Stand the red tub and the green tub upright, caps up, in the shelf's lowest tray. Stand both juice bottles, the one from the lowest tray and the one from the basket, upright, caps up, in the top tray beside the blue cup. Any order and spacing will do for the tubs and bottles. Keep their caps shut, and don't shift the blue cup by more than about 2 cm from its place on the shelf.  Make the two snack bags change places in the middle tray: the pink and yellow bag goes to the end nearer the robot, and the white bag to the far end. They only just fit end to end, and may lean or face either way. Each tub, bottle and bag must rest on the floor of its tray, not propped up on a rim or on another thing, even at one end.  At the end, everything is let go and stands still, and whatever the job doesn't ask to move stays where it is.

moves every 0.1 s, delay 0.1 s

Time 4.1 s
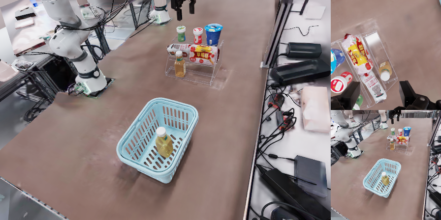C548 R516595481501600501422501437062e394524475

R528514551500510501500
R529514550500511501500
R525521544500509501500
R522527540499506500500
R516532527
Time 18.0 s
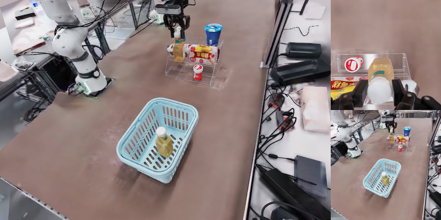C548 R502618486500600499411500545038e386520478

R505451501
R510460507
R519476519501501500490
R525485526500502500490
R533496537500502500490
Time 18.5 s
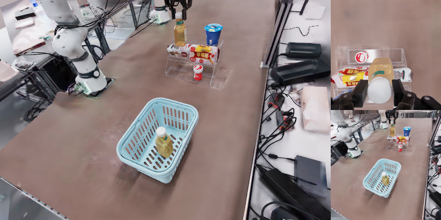C548 R507598490500600500411500546038e388521479

R539500543500503501490
R539502543500503501490
R536501538500503500490
R527504529
R520509522
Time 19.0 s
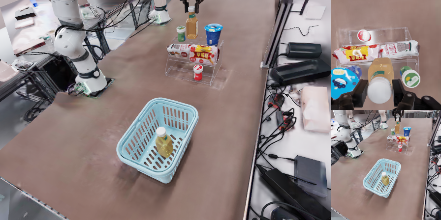C548 R525600511500600500413500550038e408531483

R512516511
R507518505
R502508501
hold
R500495500
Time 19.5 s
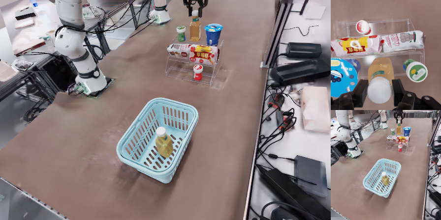C548 R529608516499600500413500550038e414535485

R500497500
hold
R501498500
R501498500
hold
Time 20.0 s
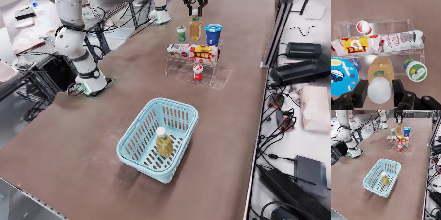C548 R529607516500600500413500550038e413535485

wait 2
R500506500
R499511500
R500513501
R500508501
R500504500
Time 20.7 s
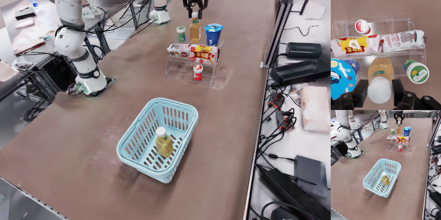C548 R529611516500600500413500550038e413535485

R500505500
R500508500
R500508500
R500507499
R500503499
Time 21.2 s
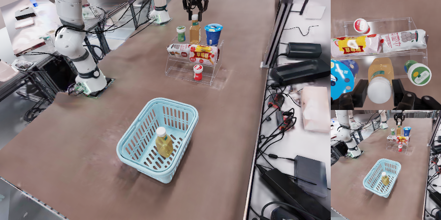C548 R529614516500600500413500550038e413535485

hold
hold
hold
R500500500500501500525
R500500500500501500525
R500500500500500500525
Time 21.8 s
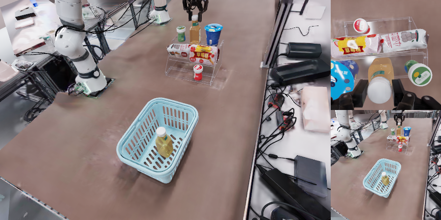C548 R529614516500600500414500551040e413535485

R500501500500500500521
R500502500500500500514
R500501500500500500508
hold
hold
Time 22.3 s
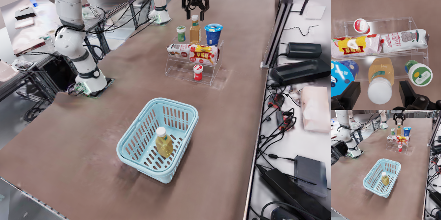C548 R529614516500600500414500551062e413535485

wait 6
R500487500
R500473500
R495467503
R490473506500499501500
R482488513499486501500
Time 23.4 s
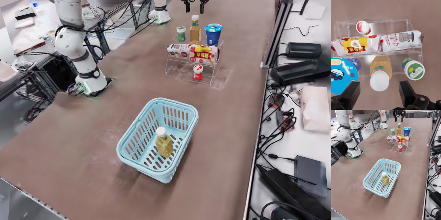C548 R528604517500600500414500550062e411534485

R475495517500474500500
R468502519500471499500
R467505519500471499500
R472514516500476500500
R480520513500482500500
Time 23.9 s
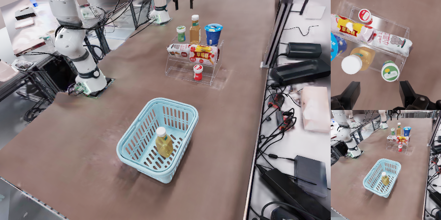C548 R513602526499600499400499505062e401527486

R489530506500491500500
R494535504
R499532501
R501525501
R501511500
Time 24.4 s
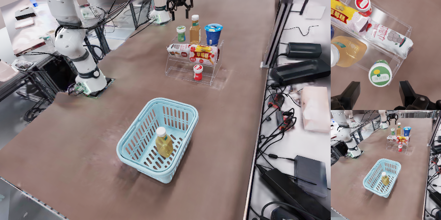C548 R508617529499600500400499493062e398526486

R501503500
hold
hold
hold
hold
hold
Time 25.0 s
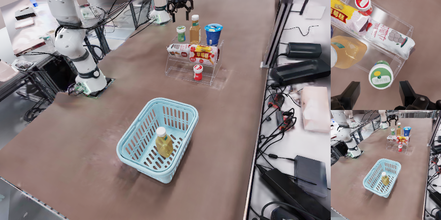C548 R509619529499600499400499493062e399526486

hold
hold
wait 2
R500512500
R500523499
R501528500
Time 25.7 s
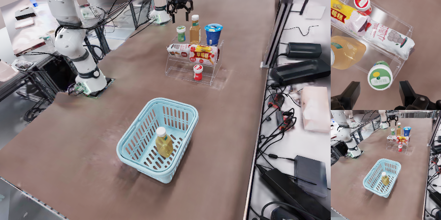C548 R508622529499600499400499493062e399526486

R502524500
R501518500
R501519500
R501511500
R502503500
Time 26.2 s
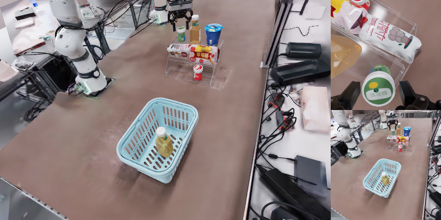C548 R508633529499600499400499493062e402528486

R501497500
hold
hold
hold
R500500500500500499460
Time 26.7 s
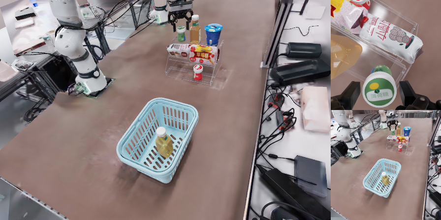C548 R509633529499600499400499493062e402528486

R500500500500500499460
R500500500501500500460
R500501500500500500460
R500501500500500500460
R500501500500500500460
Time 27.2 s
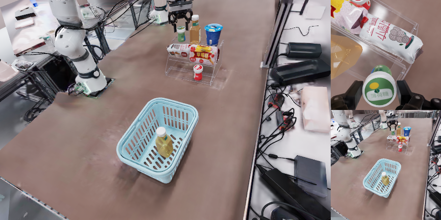C548 R509633529500600500400500494054e402527486

hold
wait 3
R498488498
R496476496
R492463491
R489461487
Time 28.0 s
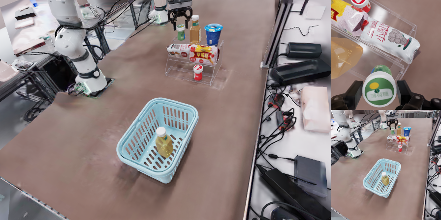C548 R508628527500600500400500494054e399526485

R489475477500505500490
R489486469500511500490
R487496456500514500490
R486498450500516500490
R486502448500516499490
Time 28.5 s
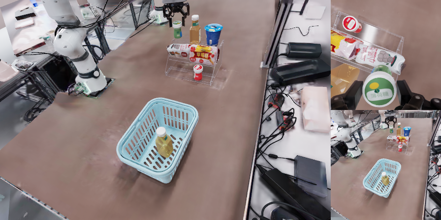C548 R502619511499600499401499511054e389522482

R487504452501516499490
R490512464501514499490
R494519471500511499490
R499533486499508499490
R502542491499506500490
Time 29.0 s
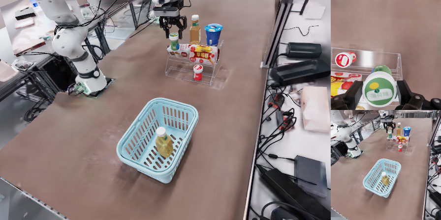C548 R497626489499600500407499536054e384520479

R506552497500505500490
R508556498500505499490
R506553500499503499490
R503548502
R503536502
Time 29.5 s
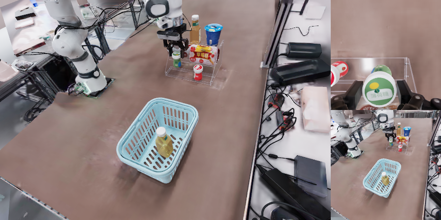C548 R498655488499600500410499544054e396524477

R503530501
R502520500
R502515500
R502511500
R502510500
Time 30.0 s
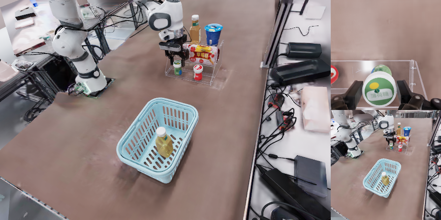C548 R499669489499600500410499544054e404529477

R502505500
hold
hold
hold
R501499500500500499514
R500500500500501500509
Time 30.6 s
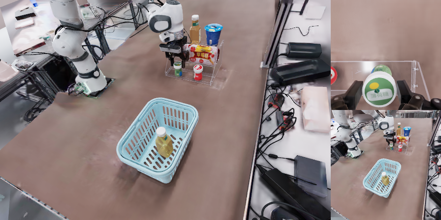C548 R499671489500600499410500544054e406529477

R500500500500500500509
R500499500500500500506
hold
hold
hold
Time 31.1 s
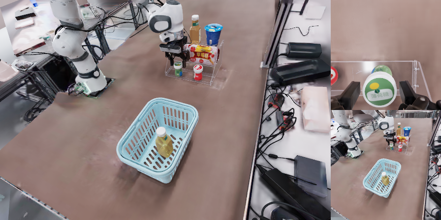C548 R499671489500600499410500544063e405529477

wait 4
R499486500
R499473499
R498456498501497499500
R497452497501494499500
R496462496502484495500
R496473497503475491500
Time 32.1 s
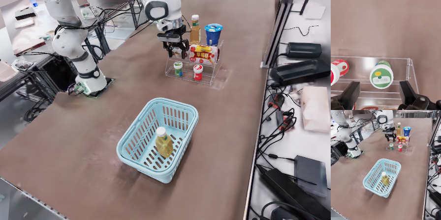C548 R499653488502600500407502536063e394524478

R495480497505472489500
R495476496504472489500
R497476500504472490500
R497481503504472490500
R500488505504472490500
